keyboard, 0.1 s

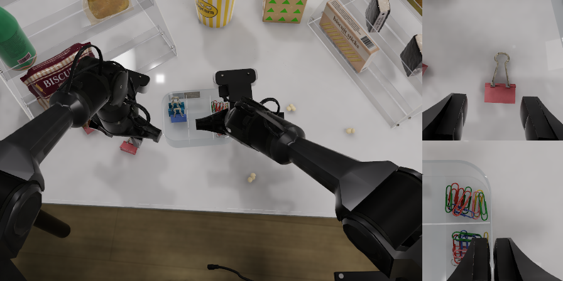R 50 806 354, -3 91 42, 100 -1 8, 2. L -169 799 319, -2 100 0, 93 1 -37, 41. Camera 850, 0 93 36, 100 0 0

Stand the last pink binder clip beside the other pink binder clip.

R> x2
